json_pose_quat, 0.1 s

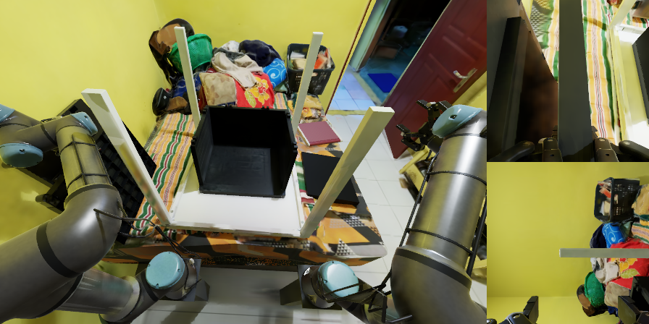R 410 -474 627, 95 31 1, 1 0 -100, 88. L 391 705 362, 36 -13 -92, 4 -99 16, 32. Camera -117 41 974, 64 1 -77, 5 -100 2
{"right": {"position": [0.410, -0.474, 0.627], "rotation": [0.575, -0.572, 0.412, -0.416], "gripper": 0.088}, "left": {"position": [0.391, 0.705, 0.362], "rotation": [0.073, 0.980, 0.035, 0.181], "gripper": 0.032}}

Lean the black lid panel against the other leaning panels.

{"right": {"rotation": [0.574, -0.572, 0.413, -0.416], "gripper": 0.087}, "left": {"position": [0.391, 0.705, 0.360], "rotation": [0.071, 0.980, 0.034, 0.183], "gripper": 0.000}}
